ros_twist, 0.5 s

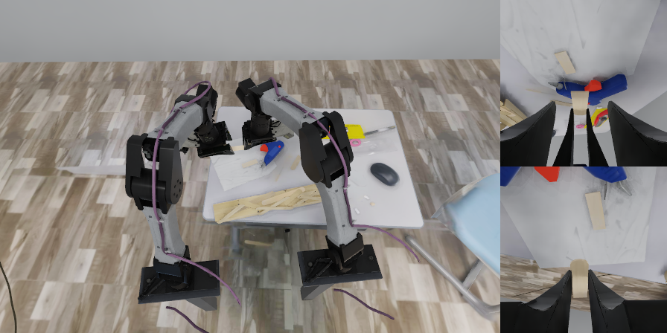R 390 2 99, 8 5 -100, -99 -8 -9, 16. L 385 66 109, 13 -18 -98, 99 8 11, 51. Camera -165 26 863, 52 -3 -85, -9 -100 -3

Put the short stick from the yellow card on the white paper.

right_twist: {linear: {x: 0.000, y: 0.000, z: 0.000}, angular: {x: 0.00, y: 0.00, z: 0.00}}
right_gripper: {position: 0.001}
left_twist: {linear: {x: -0.001, y: 0.000, z: -0.021}, angular: {x: 0.01, y: 0.06, z: 0.00}}
left_gripper: {position: 0.052}
